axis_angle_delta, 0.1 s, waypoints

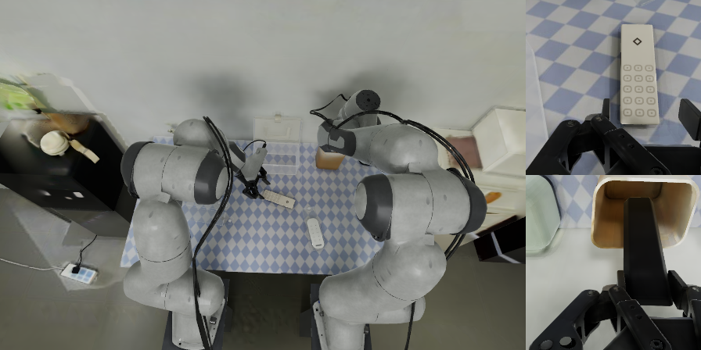R 639 -247 216, 42 0 -91, 0 100 0, 46. L 430 34 46, -19 -61 -77, -95 30 0, 69. Camera -93 23 1136, 48 2 -88, 5 -100 1

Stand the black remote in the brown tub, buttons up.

right position: -0.2 -0.2 -3.9; rotation: 0.52 0.29 0.81 0.9; gripper: 0.6
left position: -0.1 0.0 0.0; rotation: 0.35 0.70 0.62 0.3; gripper: 6.9
